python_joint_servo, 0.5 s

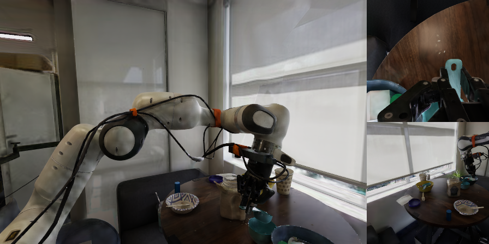R joints -8 31 -7 -66 -4 72 -15, 569 -171 139, -42 0 -91, -1 100 0, 21. Camera 154 -572 460, 44 89 -8, 90 -44 -1
arm.servo_j([-0.147, 0.535, -0.127, -1.151, -0.078, 1.264, -0.264])
arm.gripper.move(0.021)

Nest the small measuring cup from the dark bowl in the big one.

arm.servo_j([-0.145, 0.515, -0.129, -1.283, -0.076, 1.378, -0.255])
arm.gripper.move(0.000)
